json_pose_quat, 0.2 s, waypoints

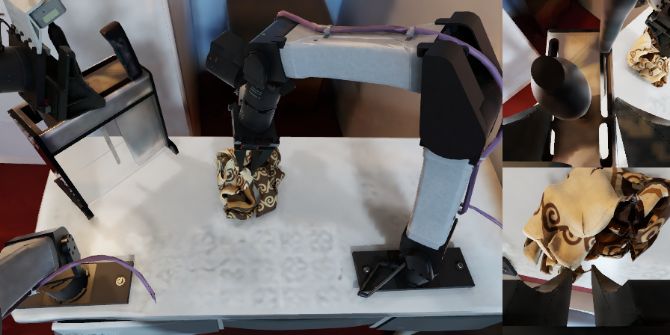R 184 -8 98, -1 17 -98, 3 -98 -17, 21. L 229 246 261, 61 -63 -47, -71 -71 2, 72. Camera -200 18 653, 56 -5 -82, -5 -100 3
{"right": {"position": [0.184, -0.008, 0.098], "rotation": [0.088, -0.996, -0.014, 0.006], "gripper": 0.021}, "left": {"position": [0.229, 0.246, 0.261], "rotation": [0.205, 0.794, -0.325, 0.471], "gripper": 0.072}}

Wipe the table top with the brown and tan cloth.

{"right": {"position": [0.112, -0.008, 0.094], "rotation": [0.082, -0.997, 0.000, 0.009], "gripper": 0.000}, "left": {"rotation": [0.207, 0.794, -0.327, 0.468], "gripper": 0.058}}
